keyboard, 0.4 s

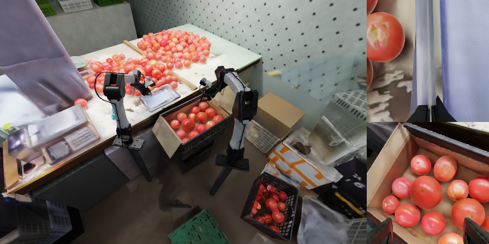R 135 675 748, -64 77 6, 39 25 89, 66. L -268 805 937, 46 82 33, 57 1 -82, 3. Camera 891, 0 78 62, 100 0 0

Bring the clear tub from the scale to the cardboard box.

R> x1 L> d3 f22 e1 x3
